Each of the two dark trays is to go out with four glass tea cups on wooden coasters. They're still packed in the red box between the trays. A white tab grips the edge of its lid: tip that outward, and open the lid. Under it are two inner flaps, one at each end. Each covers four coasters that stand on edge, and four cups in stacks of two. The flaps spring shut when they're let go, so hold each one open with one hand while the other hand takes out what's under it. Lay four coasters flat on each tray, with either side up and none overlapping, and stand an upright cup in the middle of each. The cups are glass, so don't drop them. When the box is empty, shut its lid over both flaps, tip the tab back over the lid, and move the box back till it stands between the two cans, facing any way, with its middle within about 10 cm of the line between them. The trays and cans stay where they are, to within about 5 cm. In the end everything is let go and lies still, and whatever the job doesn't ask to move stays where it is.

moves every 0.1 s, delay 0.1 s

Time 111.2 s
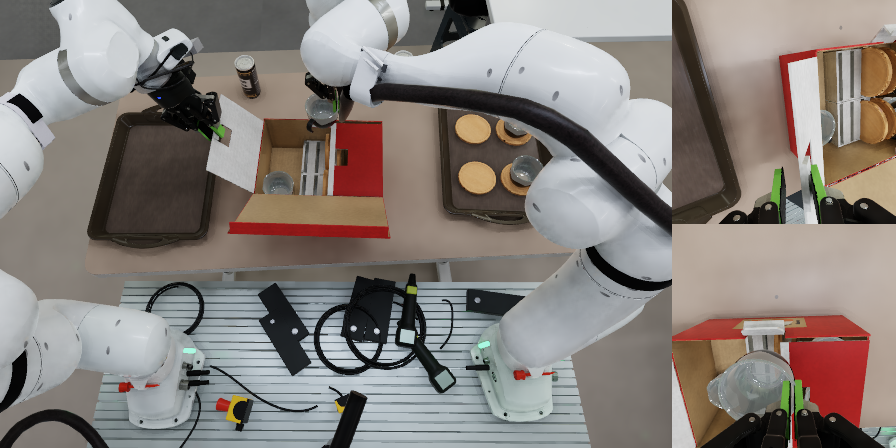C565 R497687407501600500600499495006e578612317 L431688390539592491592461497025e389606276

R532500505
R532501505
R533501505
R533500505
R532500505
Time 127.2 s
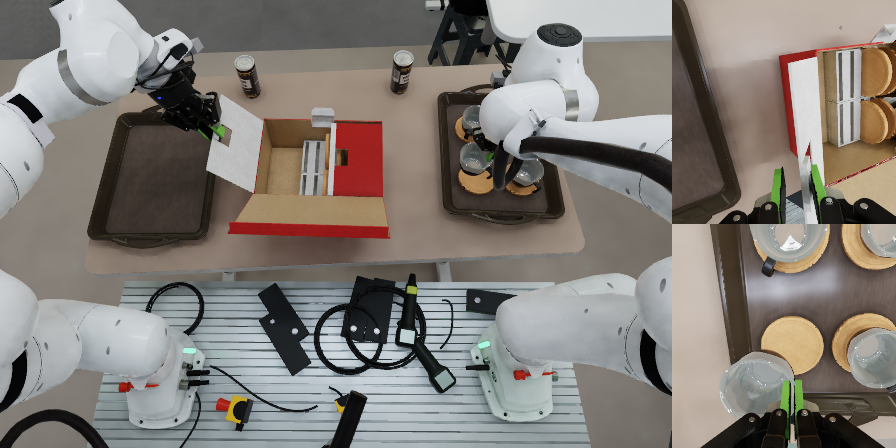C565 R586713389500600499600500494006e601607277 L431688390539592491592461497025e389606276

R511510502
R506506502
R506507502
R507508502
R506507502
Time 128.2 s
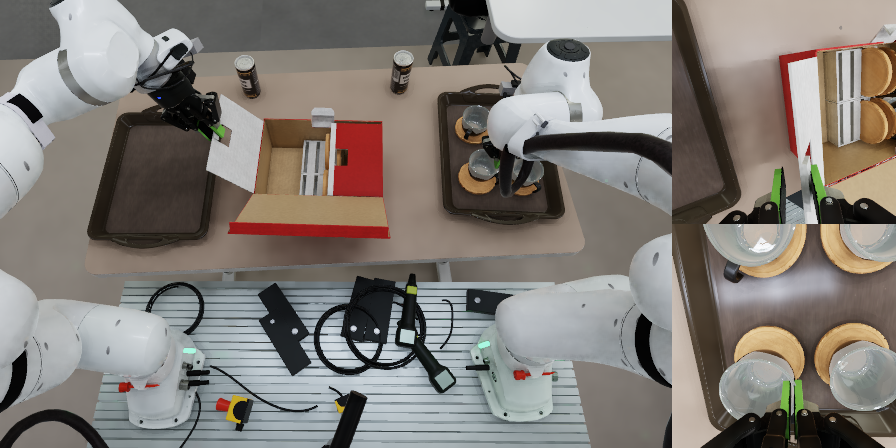C565 R593721390500600499600500494006e601606281 L431688390539592491592461497025e389606276

hold
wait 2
R500506501 L496490501
R499513500 L492480502
R499515500 L489475502
R499511501 L490479501
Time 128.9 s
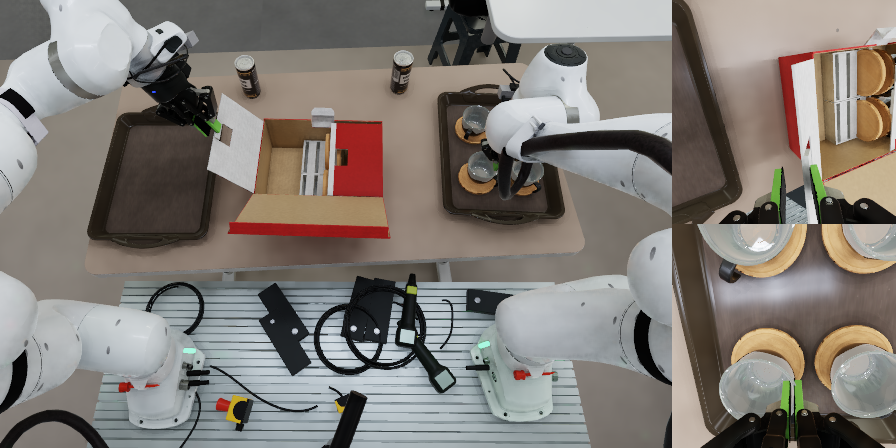C565 R593724390500600499600500494006e601606283 L429683391539592492592461497025e389606276

R500504501 L496491500
R500503500 L499497500
R500502500501500500519
R500502501501500500519
R499487500500500500518
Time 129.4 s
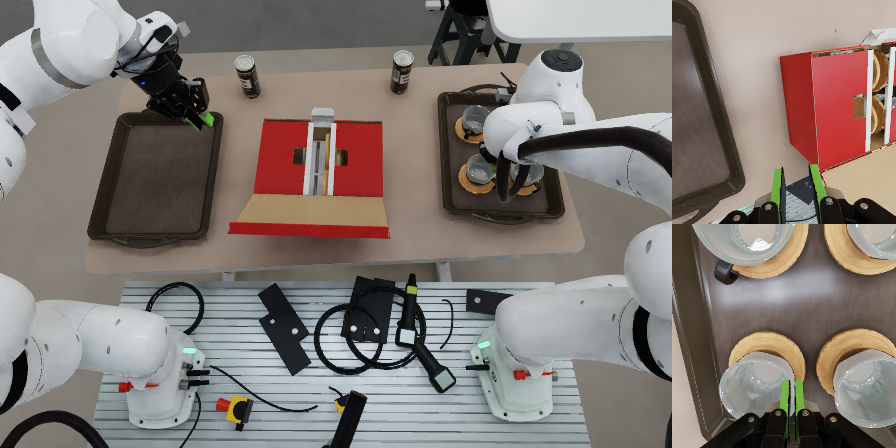C565 R592726390500600500600500494012e600606284 L427679391539592491592461497025e389606275

R498471499500500499508
R498467499
R489474498499500497500
R480481499497501496500
R471477501497501495500
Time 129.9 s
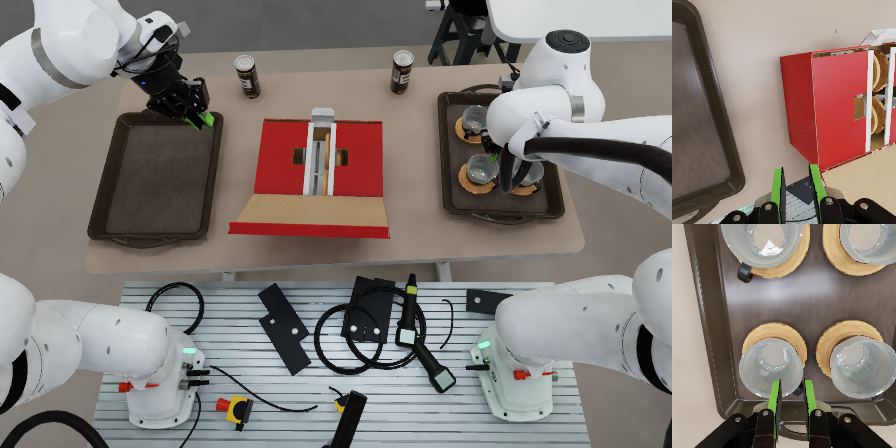C565 R589714390502600500600498494025e601607278 L427679391539592491592461497025e389606275

R483484500498500497500
R485488500498500496500
R479487500497501495500
R469481501497501494500
R469482501497501495500
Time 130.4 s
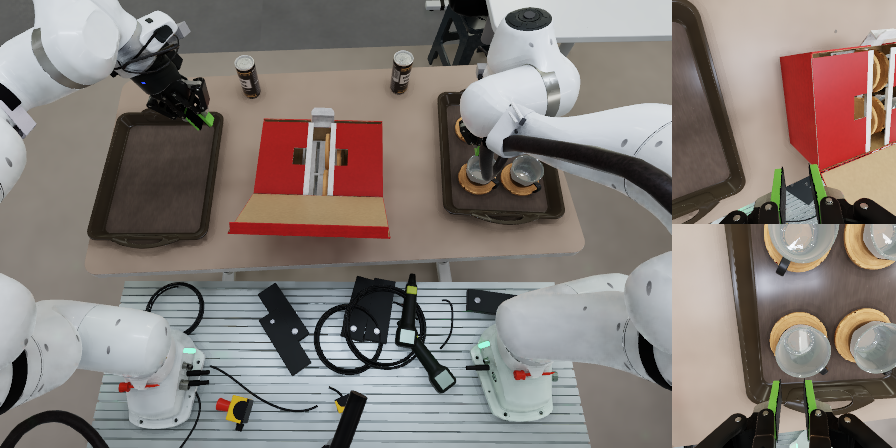C565 R577705390510599496599490494025e598606280 L427679391539592492592461497025e389606275

R473487501497501495500
R468489501497500494500
R466491501497500493500
R466496501497501494500
R466498501497501494500
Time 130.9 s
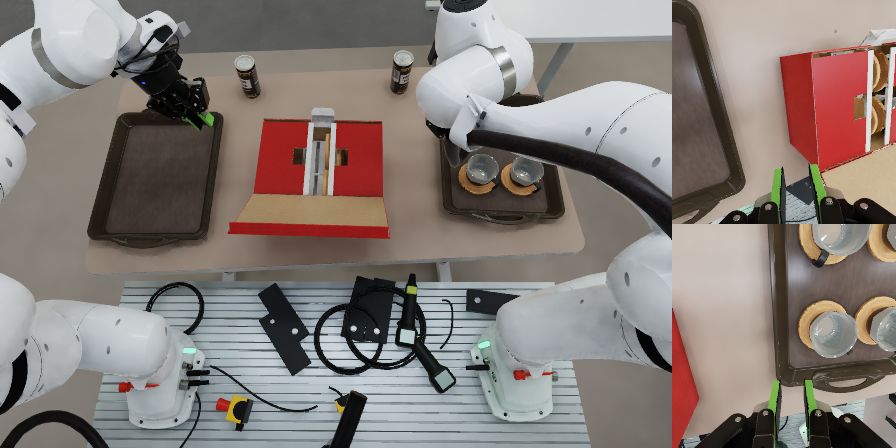C565 R561699389520598492598480494025e594606287 L427679391539592492592461497025e389606275

R466501501497501494500
R465501501497501494500
R466501501497501495500
R466501502497501495500
R466501501498500495500
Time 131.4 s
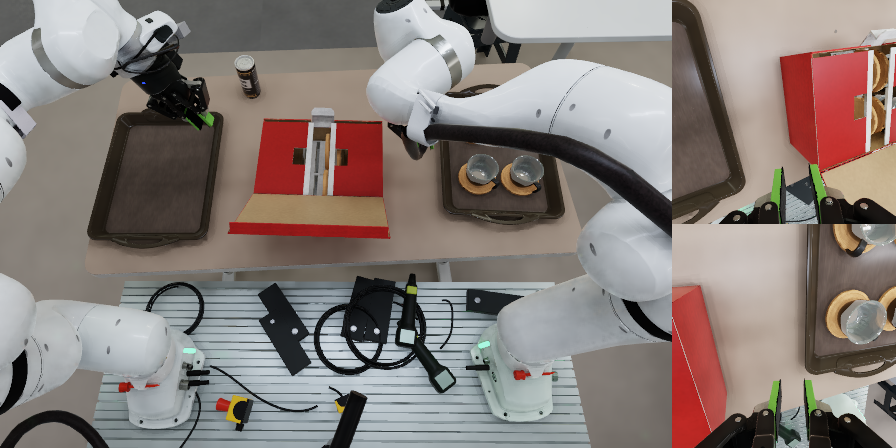C565 R543700389529595487595470494025e587607300 L427679391539592492592461497025e389606275

R465501501498500495500
R465501501498501496500
R465501502498501496500
R466502502498500497500
R465502501499500497500
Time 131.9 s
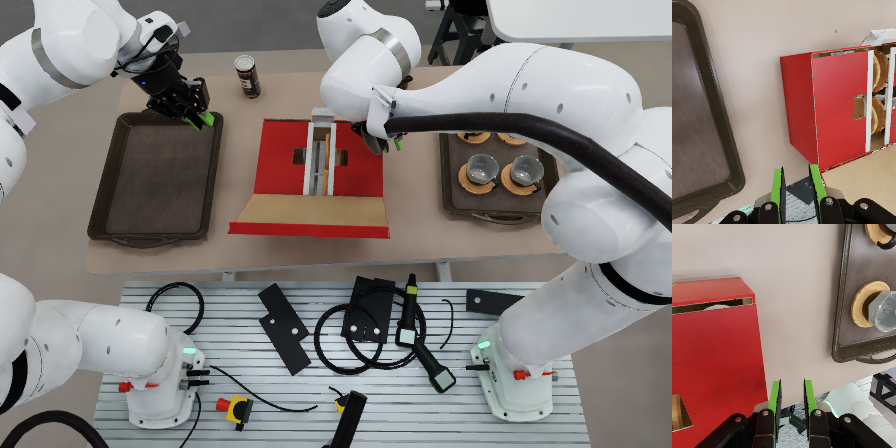C565 R525701389535592484593463495025e579611314 L427679391539592492592461497025e389606275

R465502501499501497500
R465502501499501497500
R465502501
R466501502499500498500
R480500501
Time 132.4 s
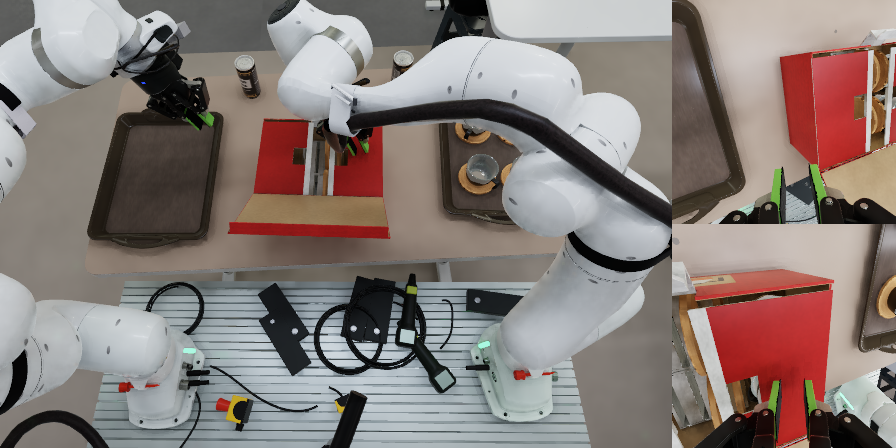C565 R507702389539591483591460495025e570618325 L427679391539592492592461497025e389606275

R482501501
R483501501499500499500
R479501500
R485502501
R490501502500501499500
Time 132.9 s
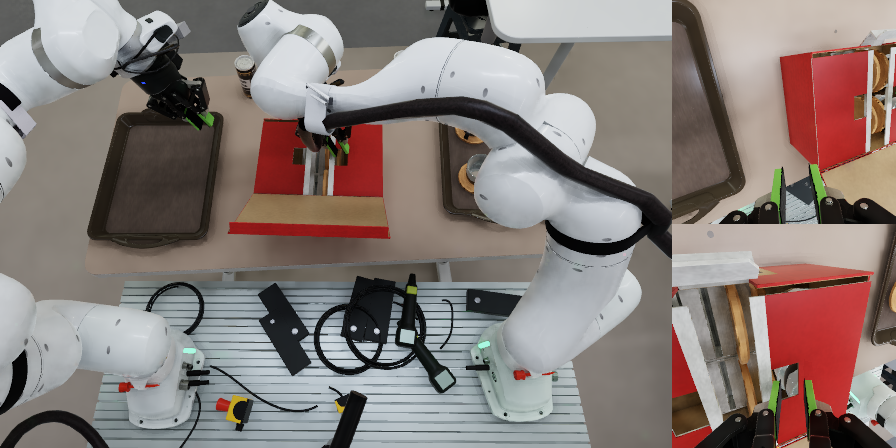C565 R497703389541589482591458496025e563624331 L427679391539592492592461497025e389606275

R491499500
R489501499
R492502500499500499500
R494500501
R493500501
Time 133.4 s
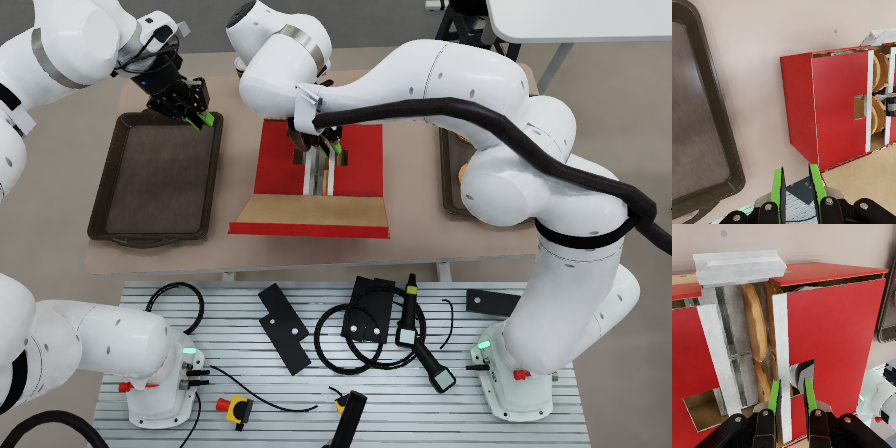C565 R493703389541589481590457496025e560628333 L427679391539592492592461497025e389606275

R491501500
R495501500
R498500501
hold
hold
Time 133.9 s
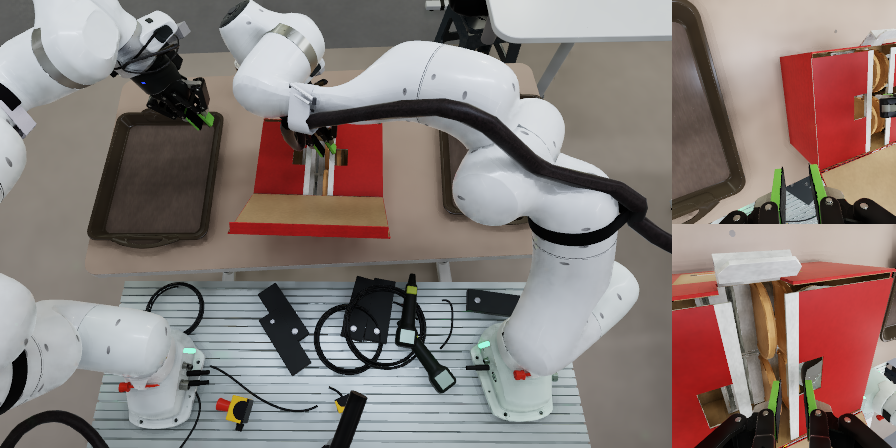C565 R490703389542589481590457496025e558630334 L427679391539592492592461497025e389606275

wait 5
R504509497
R508518495500500499500
R510523494
R509519495
R508498496501500504500 L512505497500500503500
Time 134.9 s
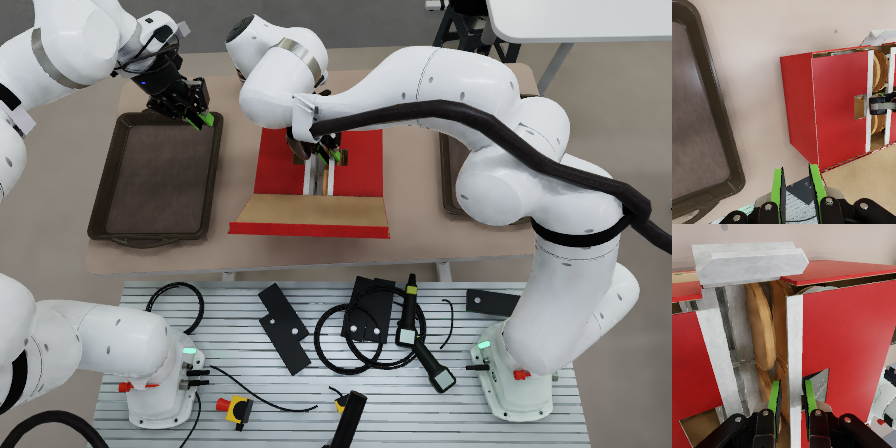C565 R493710388543588481589455496025e559628333 L427679391539592492592461497025e389606275

R508481497501500508500 L524510493501500505500
R509467498501500511500 L534514491502500506500
R511467497501500512500 L531513491502500505500
R516472497501500511500 L523510492502500505500
R520473497502500512500 L521508493501500504500
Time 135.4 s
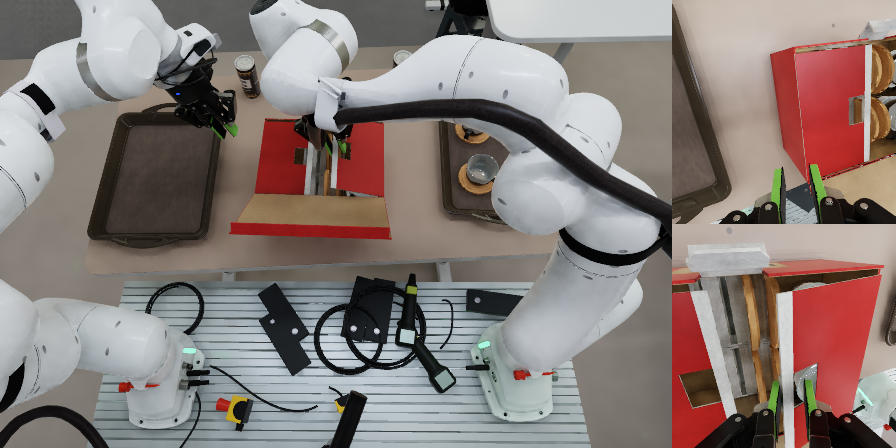C565 R496698387528594482595470496025e569618325 L440684388531595493595469496025e390606275

R524473496502500512500 L519509493501499504500
R516486497501500508500 L511506496
R519490497501500507500 L514507496501500503500
R521489498501500510500 L518508495501500503500
R525484498502501511500 L521509494501500504500
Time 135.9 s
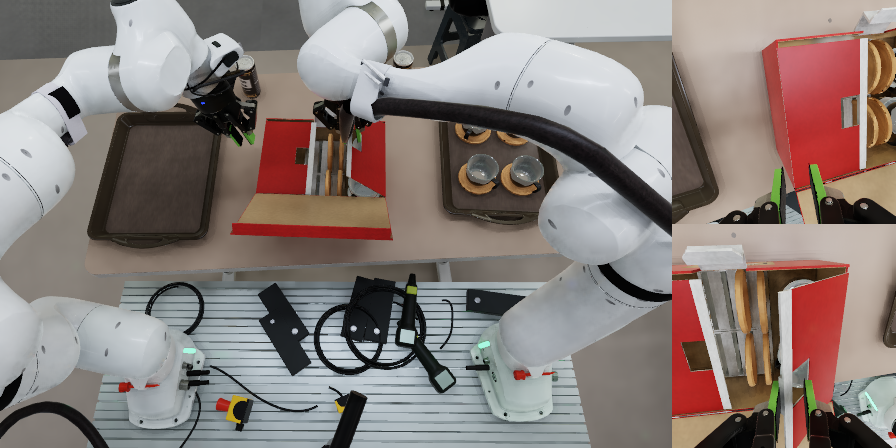C565 R505687387512598485599487496025e580610311 L449688385526596494596474495025e392606275

R528486494502500510500 L523510494501500504500
R524495495501500510500 L524510494501499505500
R533497498501501512500 L532513491502500506500
R536496497502500513500 L532513491502500506500
R533502494503500512500 L529512492501499505500
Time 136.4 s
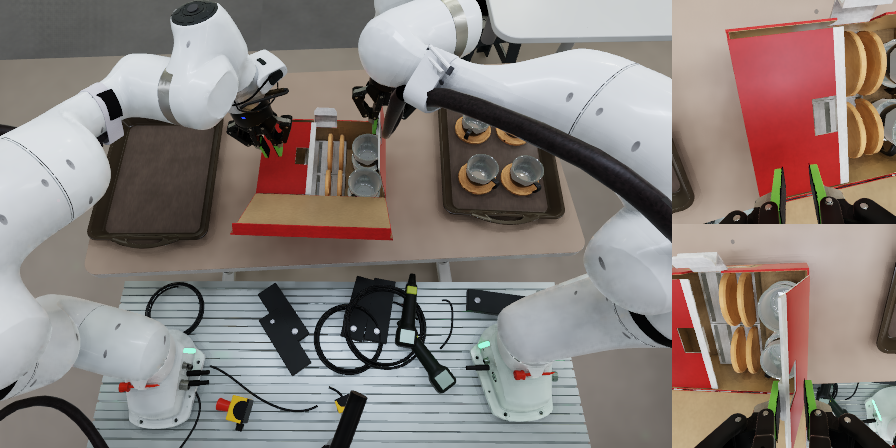C565 R520680386492599487600507495025e590606294 L463693381517598496598483495025e395606278

R532507495502501512500 L529512493501499506500
R533511496502501512500 L531513493502500506500
R531513497502500512500 L530512493502500506500
R518510498501500507500 L517507496501500503500
R512509498501500506500 L513507498500500503495
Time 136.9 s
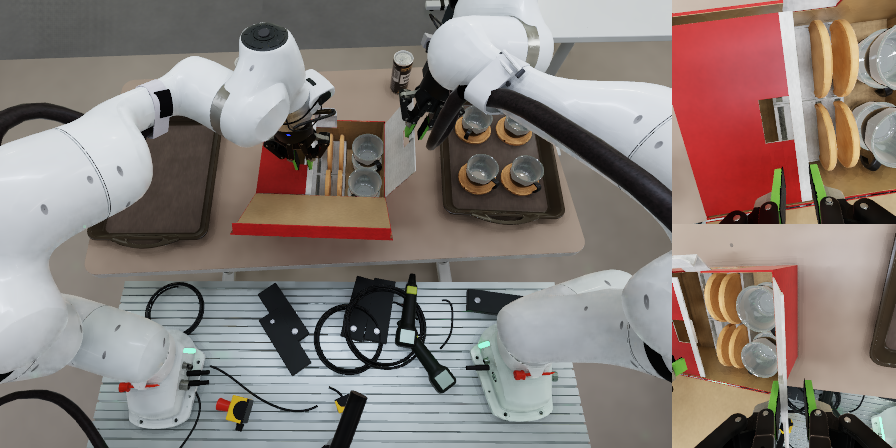C565 R536684385473596490596527496025e598606280 L478700377508600498600492495025e400606285

R510509499501500505500 L513508498501499503495
R515511498501501506500 L518510496501500504500
R511508498501501504500 L513506497
R503502498 L507504499
L506504499500499502500
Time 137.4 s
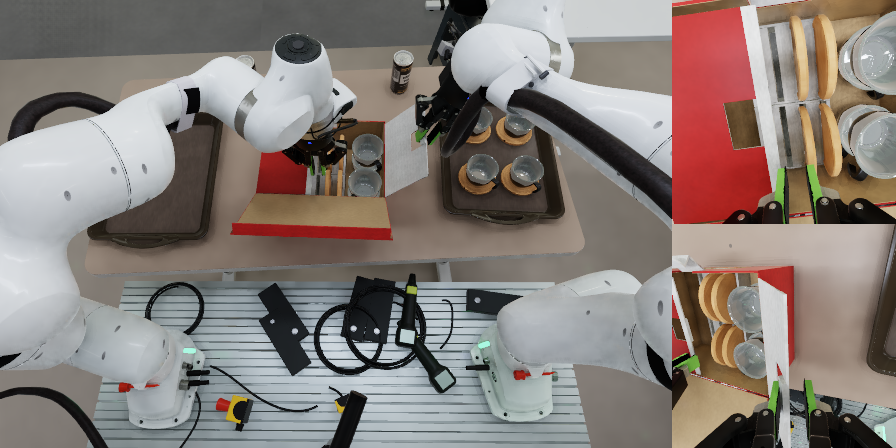C565 R541687385465593491594535496025e600607277 L485703376503600499600497494020e403607291

L508505499
L508504499
L505503499500500501500
L505503498
L507504498501500502500
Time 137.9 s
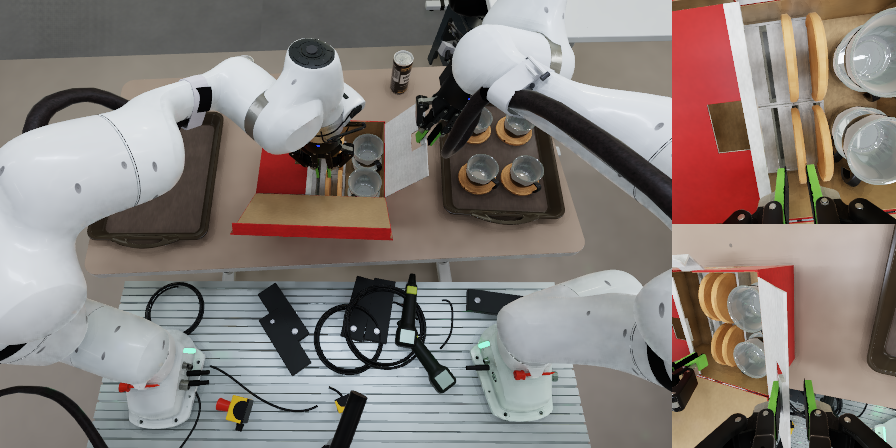C565 R541687385465593491594535496025e600607277 L488705375501600499600499495020e404608294

L504503500
hold
hold
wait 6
L500510500
L501521500
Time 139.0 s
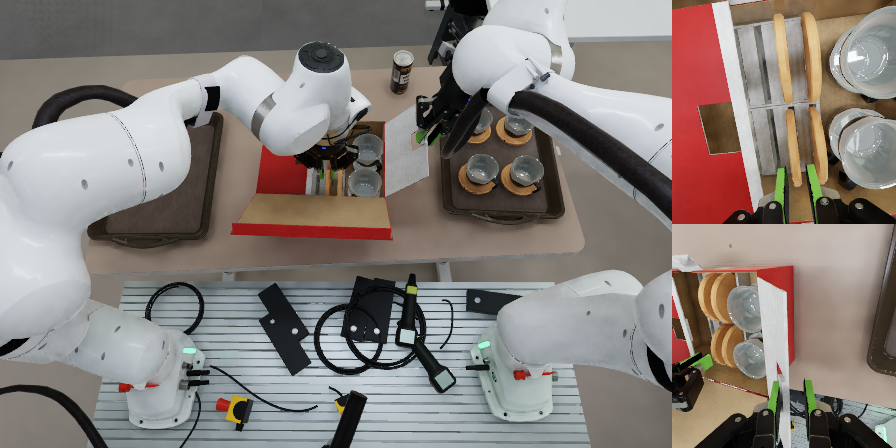C565 R541687385465593491594535496025e600607277 L490706375499600500600501495020e405608296

L502527501
L502525502
L501512502500499500480
L501504501500499500480
L501499501500500500483
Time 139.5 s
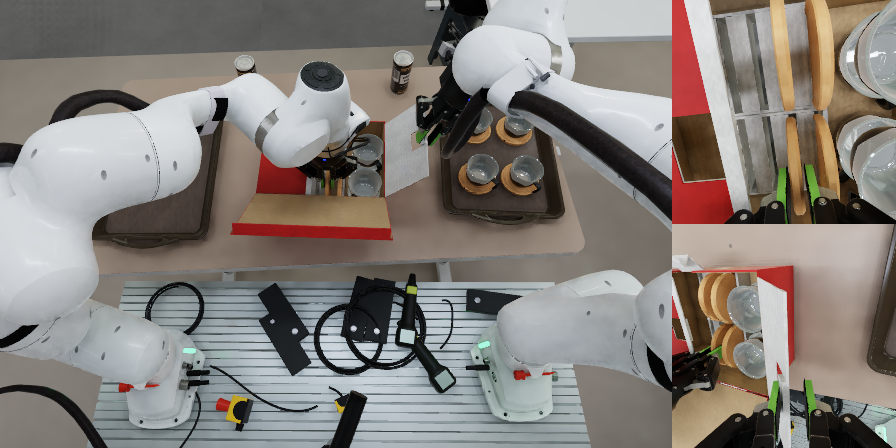C565 R541687385465593491594535496025e600607277 L490716375500600499600500496013e406609299

L501500500500500500492
L501482500500500500492
L501464500500500500492
L499446499
L499444498
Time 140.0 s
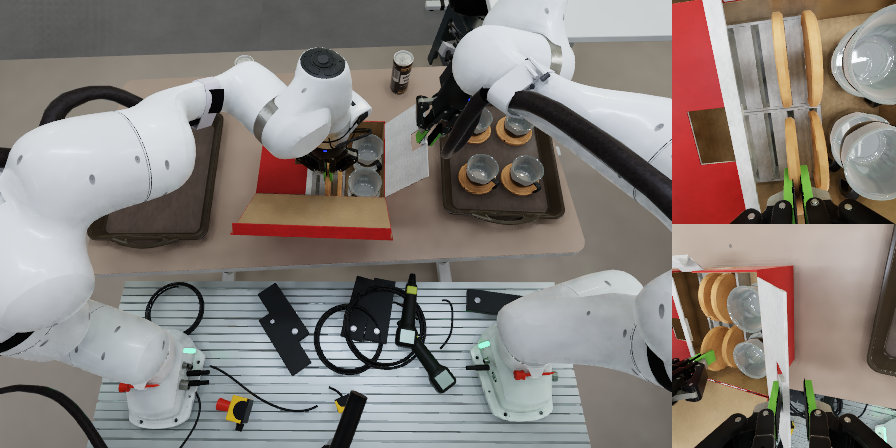C565 R541687385465593491594535496025e600607277 L490706376499600500600501496008e405608296

L496449500499500499492
L493453500499500498492
L481472500499500494492
L472488500499501492492
L465503501499500490492
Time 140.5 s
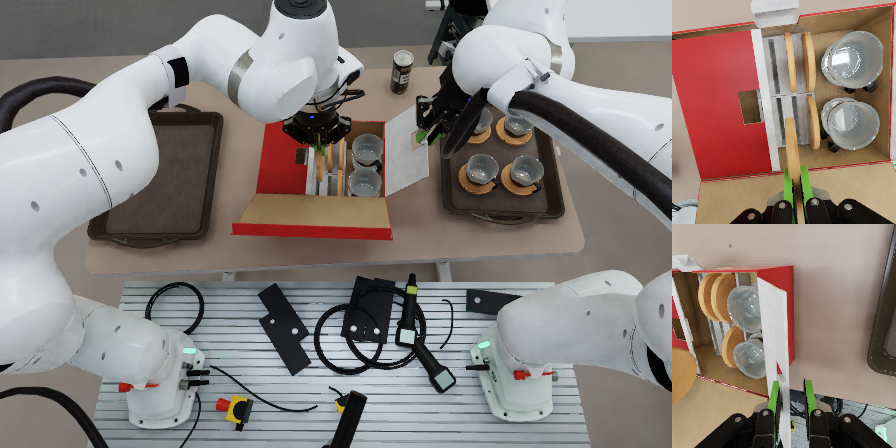C565 R541687385465593491594535496025e600607277 L485684376504600500600496495008e401607287

L467505500499500490492
L469505499499501490492
L468505500500501490492
L468504501500500490492
L467504500500500490492
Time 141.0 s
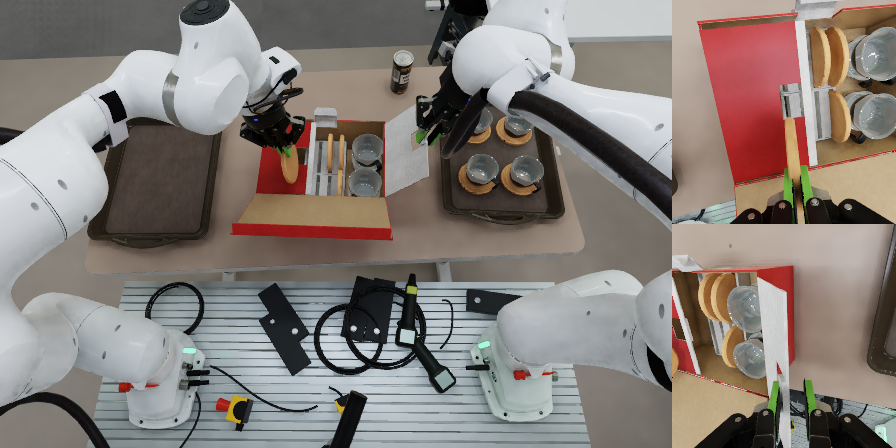C565 R541687385465593491594535496025e600607277 L467686376521598499598479495008e393607273

L468504501499500490492
L468504501499500490492
L468504501499500491492
L468503500500500491492
L468504500500501490492
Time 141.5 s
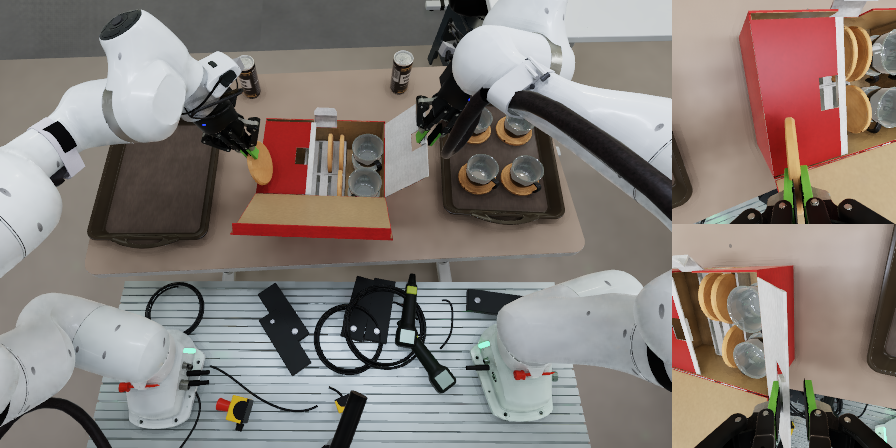C565 R541687385465593491594535496025e600607277 L450688376536593498593464496008e387608264

L468505500500501490492
L468507501499500491492
L470508501499500492492
L470510500499500492492
L470511500500500492492
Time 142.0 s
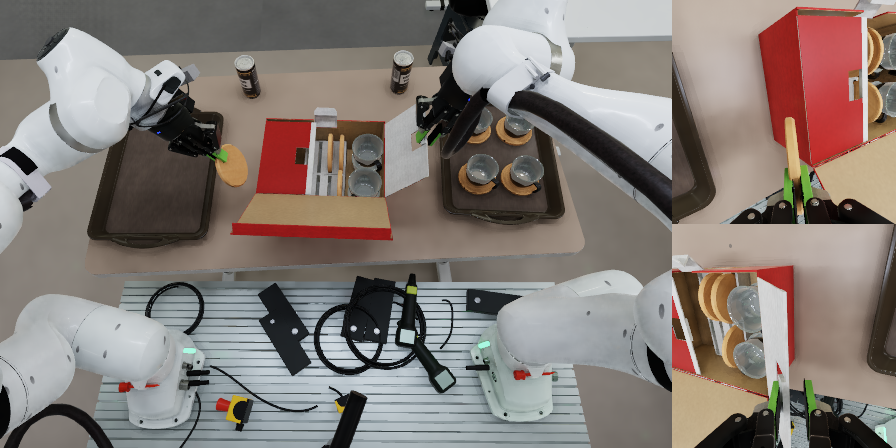C565 R541687385465593491594535496025e600607277 L434691377550587497586450496008e382610260

L470512500500501492492
L471513501500501492492
L472516502499500493492
L472517502499500493492
L473516501500500493492
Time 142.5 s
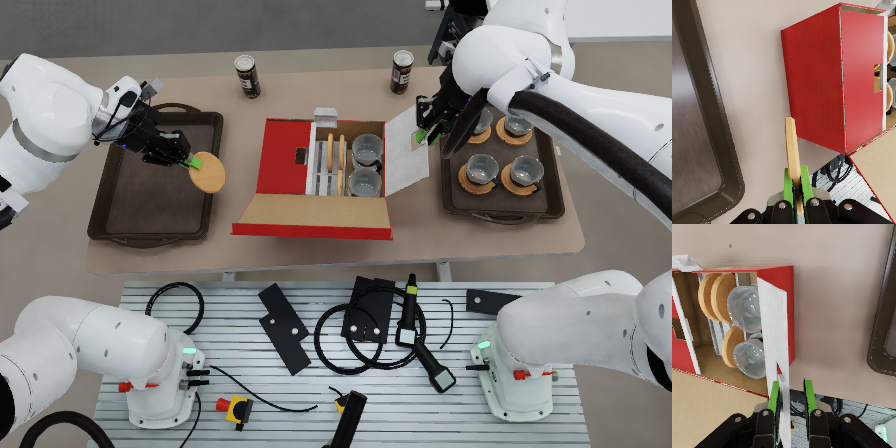C565 R541687385465593491594535496025e600607277 L418698377561579496579439496008e379610262

L472515502500500493492
L472516502500500493492
L472517502499501493492
L471516503499501493492
L472515503500500493492
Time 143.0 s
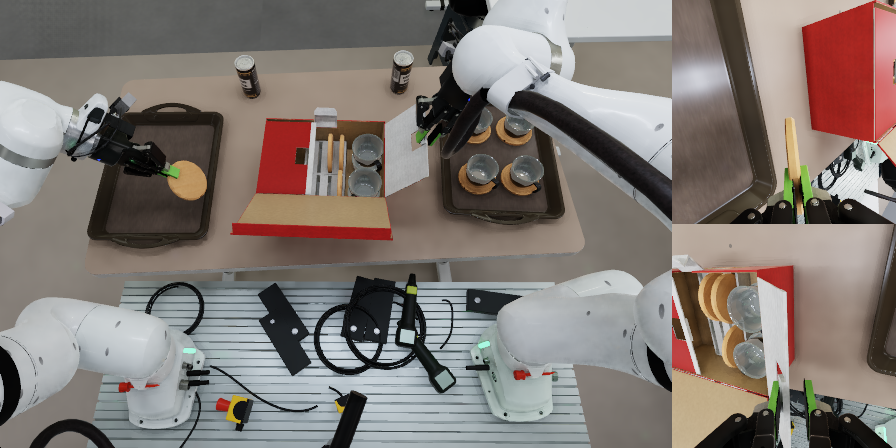C565 R541687385465593491594535496025e600607277 L403707376569572496572430496008e378608270

L474518503500500494492
L477520501500500494492
L486513502500500496492
L493513503
L497514502
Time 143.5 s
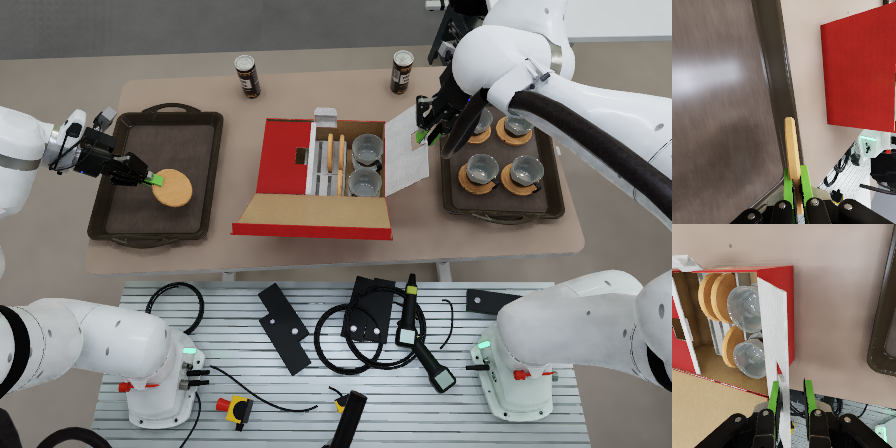C565 R541687385465593491594535496025e600607277 L392715377575566496565425496008e378607283

L495518501500500499492
L496515502
L498506502
L500505501
L500506501
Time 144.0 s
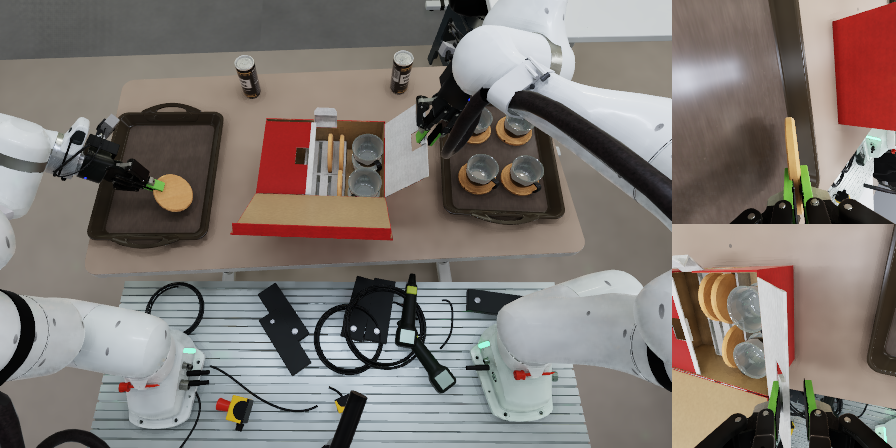C565 R541687385465593491594535496025e600607277 L390722377576565495565424496008e378607289

L500508501
L500508502
L500508502
L500508501
L501506501
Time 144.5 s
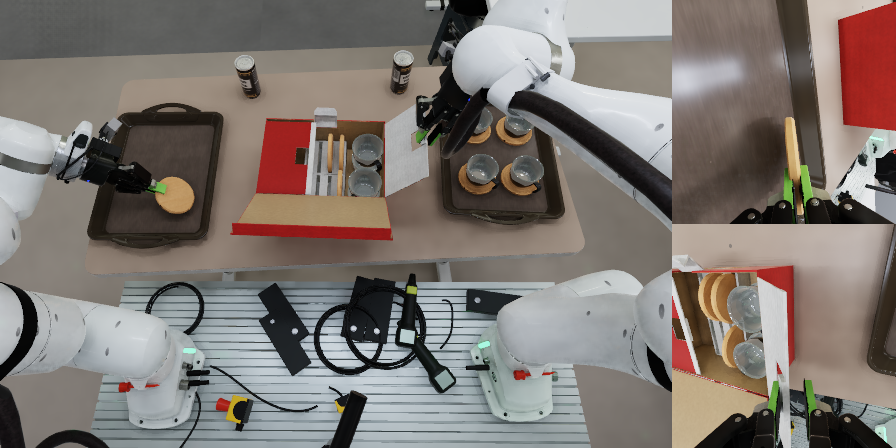C565 R541687385465593491594535496025e600607277 L390725377576565495565424496008e379607291

L501502501
hold
hold
hold
L500501501500500499540
L500502501500500499540
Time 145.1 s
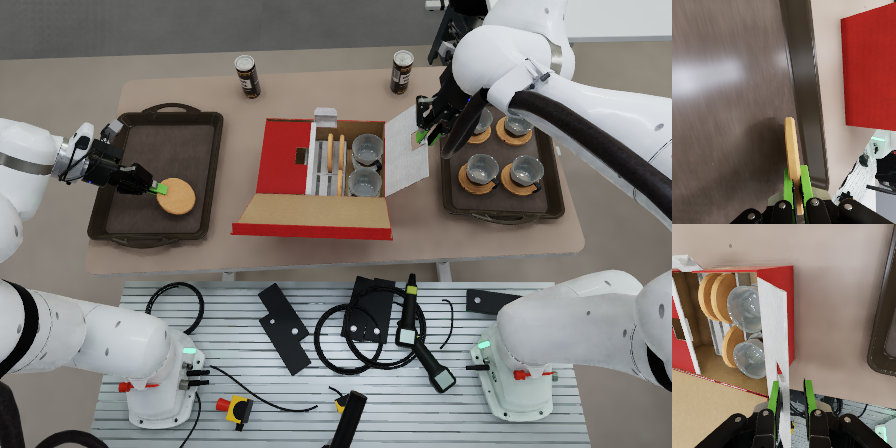C565 R541687385465593491594535496025e600607277 L391726377576565495565424496009e379607293

L499503501500500500540
L498503501500500500531
L489502501500500500522
L481503502500500500514
L482492502500500500505
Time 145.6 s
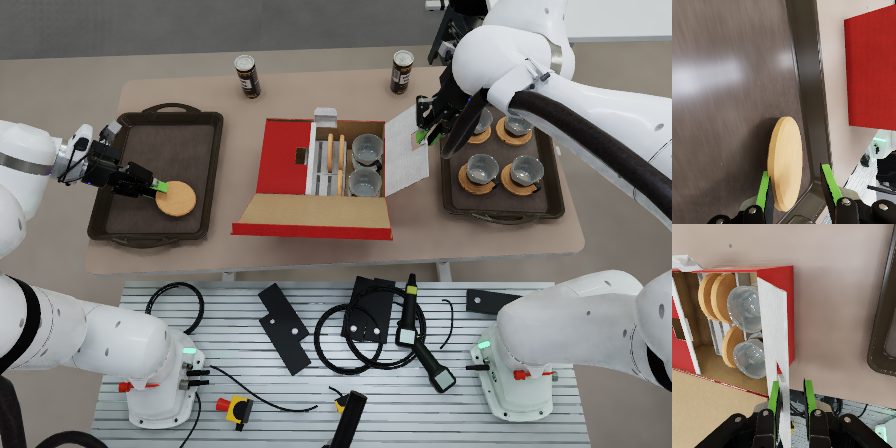C565 R541687385465593491594535496025e600607277 L388727377576565496565424496047e379607293

L489482500
L507466498500500504500
L519458497500500508500
L538459496501500514492
L544469496501499518492
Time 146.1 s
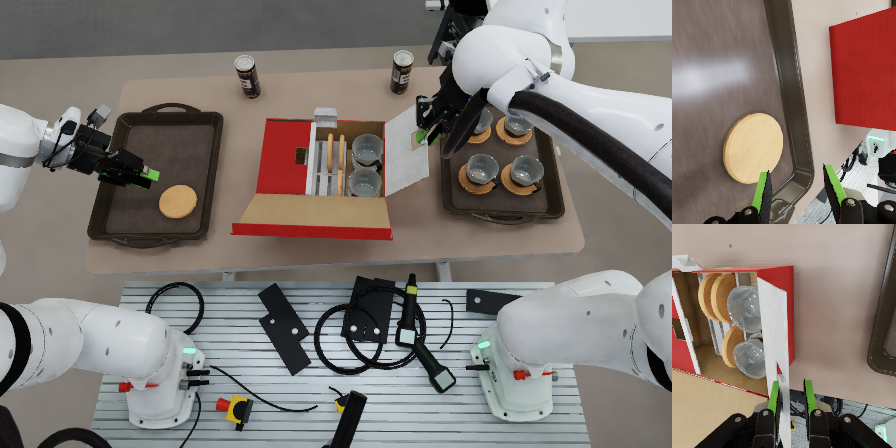C565 R541687385465593491594535496025e600607277 L390713378571570496570429495049e378607281

L544477497501499518489
L539477498501499516495
L532482498500500513493
L531487498500500512500
L530492498501499512494
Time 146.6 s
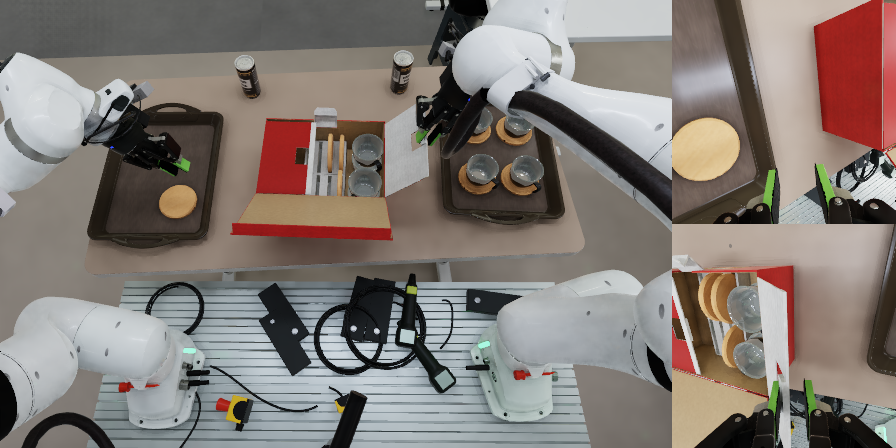C565 R541687385465593491594535496025e600607277 L411701377550587497587450495035e380610262

L531494499501499512500
L533497498501499512493
L532501499501499512500
L532502500501499511495
L533502499501500510500
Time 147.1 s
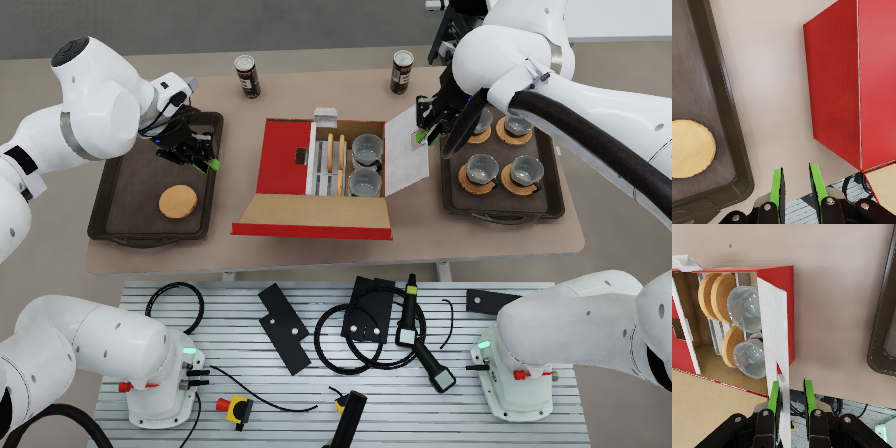C565 R541687385465593491594535496025e600607277 L428699376531595498595469495026e384609261

L532502500501500509500
L533502500501499509500
L533502500500499508500
L533502501500500507500
L533502501500500505500
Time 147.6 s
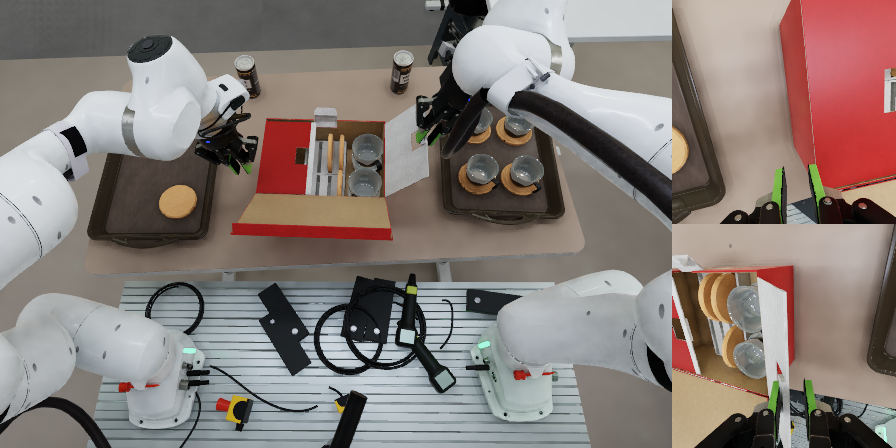C565 R541687385465593491594535496025e600607277 L446700376517599499598483495024e389608267

L533502500501499504500
L533501500501499504500
L533502500500500504500
L534502501500500504500
L534502500500500504500
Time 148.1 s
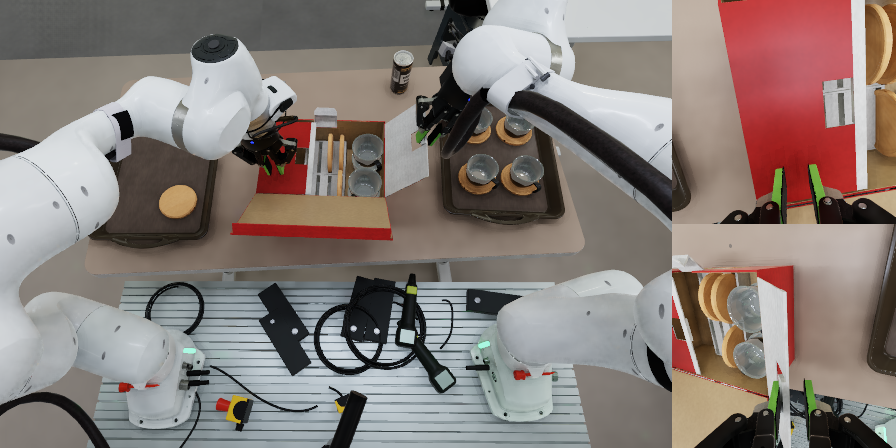C565 R541687385465593491594535496025e600607277 L463701376510599499599490495024e394607276

L534501499501499504500
L533501499500499504500
L533501500500500504500
L533501501500500504500
L520500501
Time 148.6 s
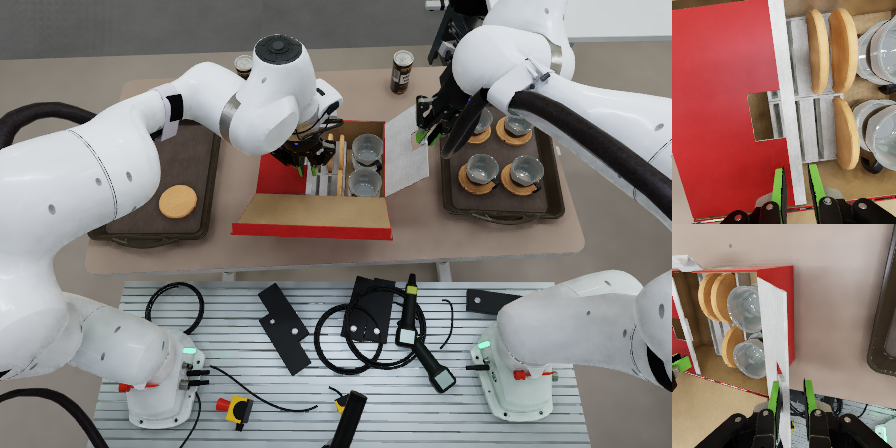C565 R541687385465593491594535496025e600607277 L481702375504600499600495495024e400607287

L516500500
L515500500501500502500
L520501500
L515502501500499502500
L508503502
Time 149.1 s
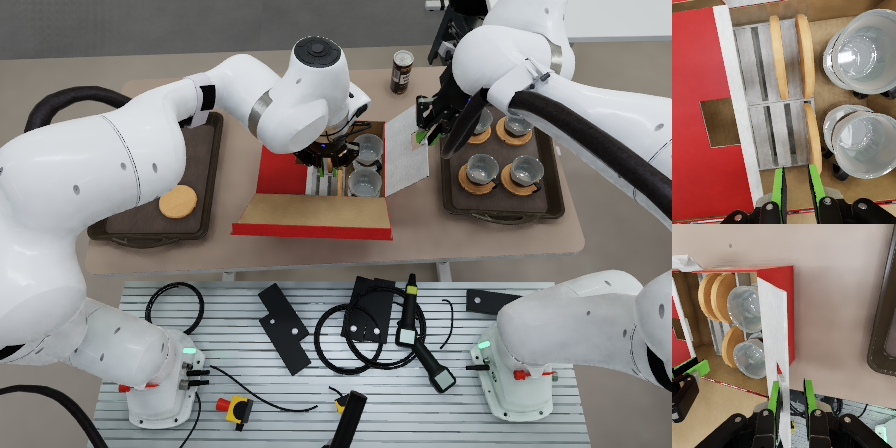C565 R541687385465593491594535496025e600607277 L491703375502600500600498495024e404608294

L506503500
L508505499
L507504501500500501500
L506504502
L506503501
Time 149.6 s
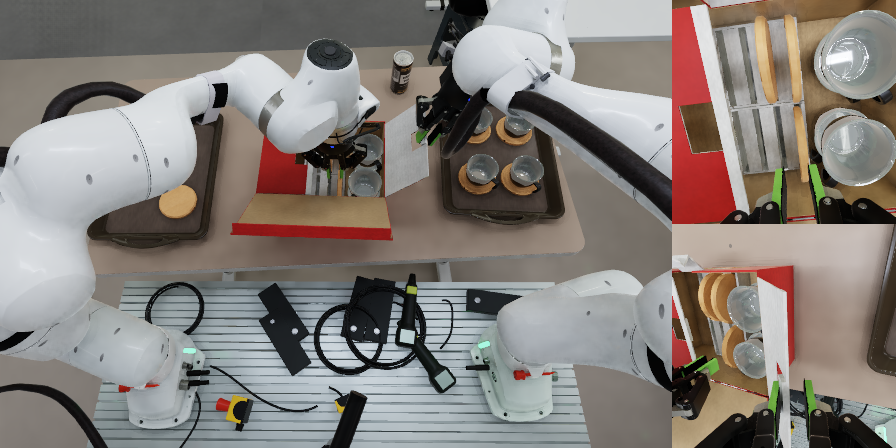C565 R541687385465593491594535496025e600607277 L494705375501600499600499495024e406609297

L506503500
L504502500
L502501501
hold
hold
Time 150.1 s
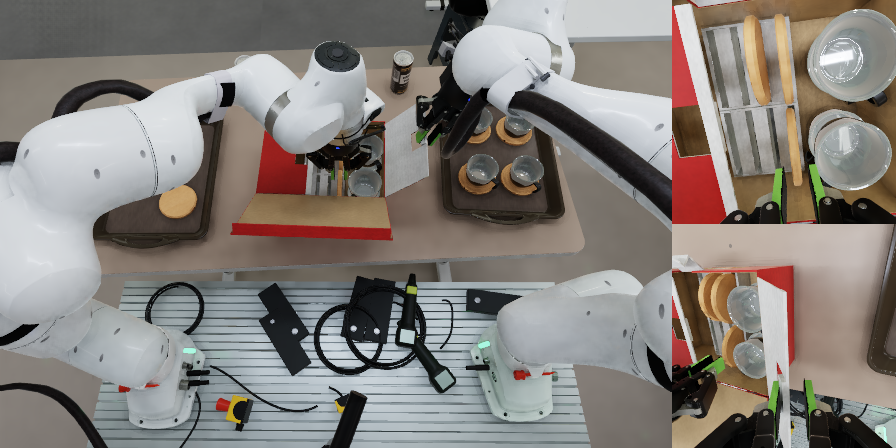C565 R541687385465593491594535496025e600607277 L496706375500600499600500495024e407609300

hold
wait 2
L500510501
L500520501
L500527501
L501525501501500501500
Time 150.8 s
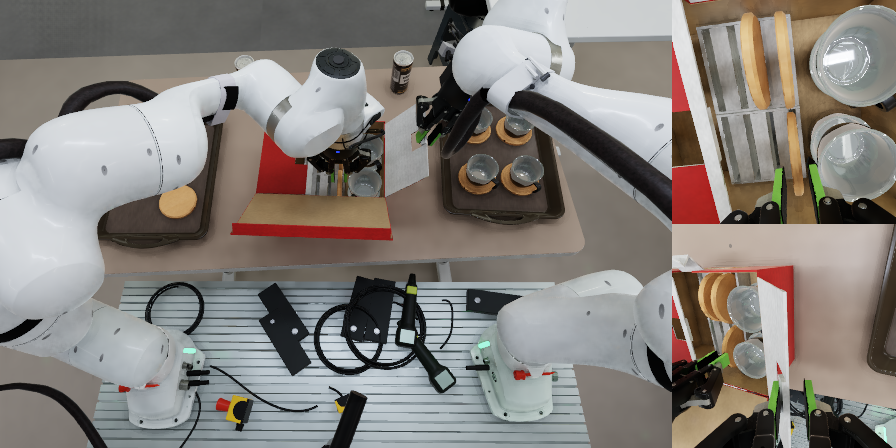C565 R541687385465593491594535496025e600607277 L496711375500600499600500496024e408610301

L500512500501500501476
L501504499501500500476
L500499500500500499479
L499499499500500500489
L499481499500500500492
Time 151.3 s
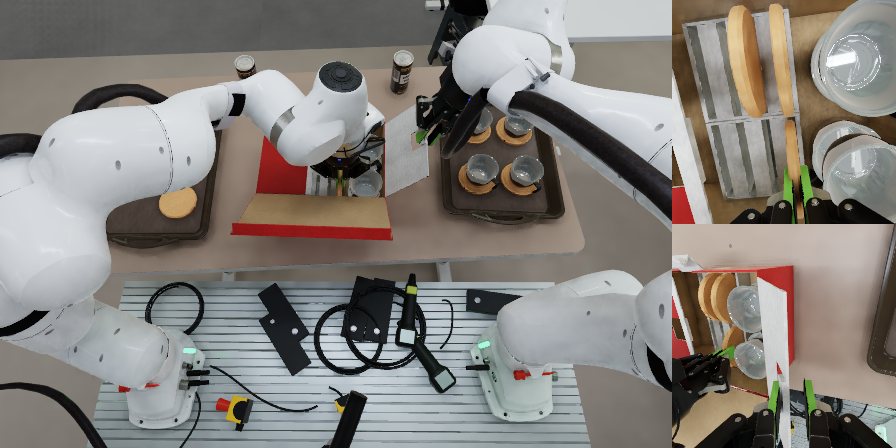C565 R541687385465593491594535496025e600607277 L497716376500600500600500495008e409610303

L499462499500500500492
L498444499500500500492
L498443499
L495449499499500499492
L491453499498500498492
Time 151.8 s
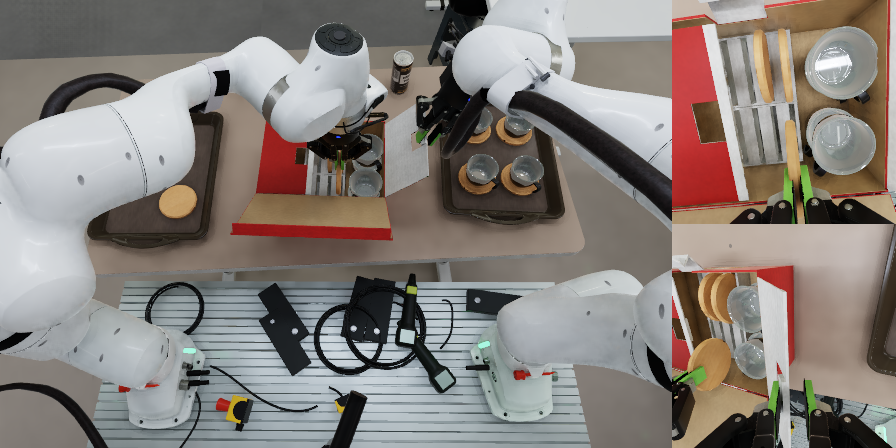C565 R541687385465593491594535496025e600607277 L497694376500600501600500496008e406608296

L478472499498500495492
L470489500499500493492
L464504500499500491492
L466504499500501491492
L467503499499501491492
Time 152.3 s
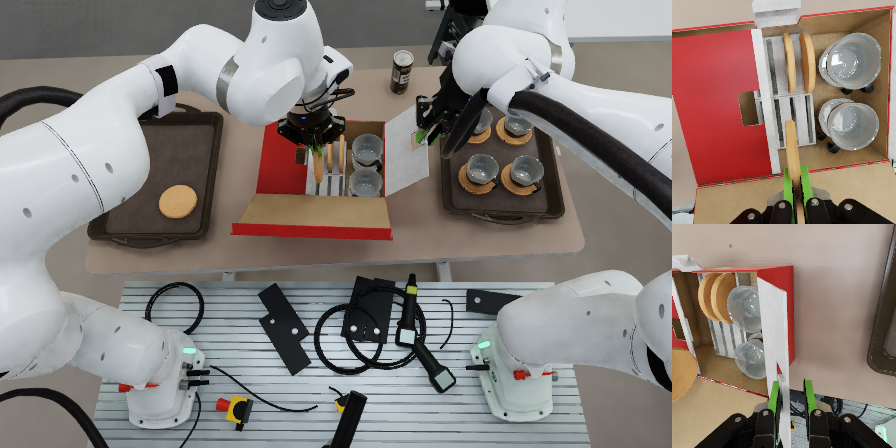C565 R541687385465593491594535496025e600607277 L484685376510599499599490496008e399607284

L467504500499500491492
L466504501499500491492
L467503500500500491492
L467503499500500491492
L467504500500501491492
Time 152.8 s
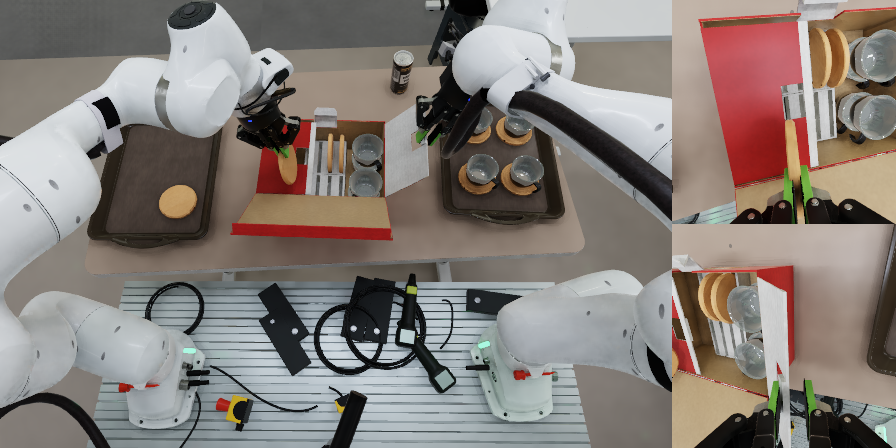C565 R541687385465593491594535496025e600607277 L466686376525597499597475496008e392607272

L467504500500501491492
L467503500499500490492
L467503500499500491492
L467503500500500491492
L468503500500501492492
